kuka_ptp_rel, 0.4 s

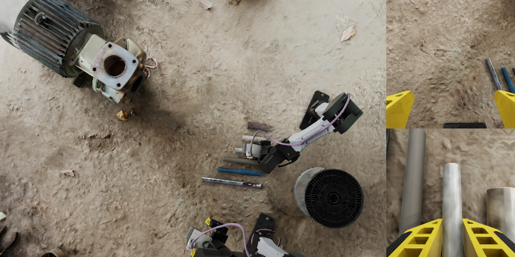R joints 67 98 47 -17 23 42, 192 -19 22, 50 17 -85, 35 -93 2, 21. L joints 12 76 98 -84 6 12, 272 352 311, 47 0 -88, -2 -100 -1, 94. Camera 422 111 1404, 4 -8 -100, -90 -43 0

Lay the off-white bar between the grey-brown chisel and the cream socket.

R: PTP_REL {A1 -0.10, A2 0.96, A3 -0.61, A4 1.56, A5 -0.17, A6 -0.04}
R: GRIP(0.0)
